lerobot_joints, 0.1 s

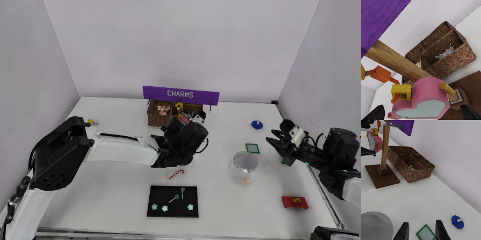R joints -6 56 21 18 -43 -33, 306 -316 205, 77 61 -21, 64 -68 36, 27. L joints -62 127 92 3 -62 14, 387 -11 172, 97 6 -24, -12 -73 -67, 83. Camera -163 -11 691, 75 0 -67, 2 -100 2
{"right_j1.pos": -5.9, "right_j2.pos": 55.8, "right_j3.pos": 21.1, "right_j4.pos": 17.9, "right_j5.pos": -43.1, "right_j6.pos": -33.2, "right_grip.pos": 29, "left_j1.pos": -62.1, "left_j2.pos": 126.7, "left_j3.pos": 91.7, "left_j4.pos": 2.8, "left_j5.pos": -62.2, "left_j6.pos": 14.2, "left_grip.pos": 90}

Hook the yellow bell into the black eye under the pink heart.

{"right_j1.pos": -5.9, "right_j2.pos": 55.8, "right_j3.pos": 21.1, "right_j4.pos": 17.9, "right_j5.pos": -43.1, "right_j6.pos": -33.2, "right_grip.pos": 29, "left_j1.pos": -63.2, "left_j2.pos": 124.6, "left_j3.pos": 89.1, "left_j4.pos": -1.0, "left_j5.pos": -62.9, "left_j6.pos": 11.5, "left_grip.pos": 90}
